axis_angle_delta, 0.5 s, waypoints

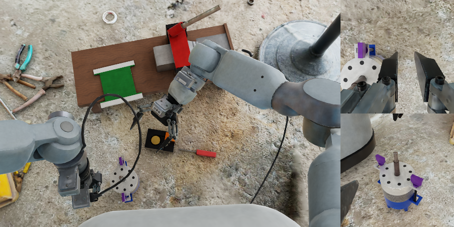R 319 73 242, -64 64 -43, 70 71 0, 100. L 168 218 225, -35 -5 -94, -12 99 0, 18. Camera 104 7 1197, 29 -2 -96, -5 -100 0

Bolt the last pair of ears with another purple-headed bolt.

done
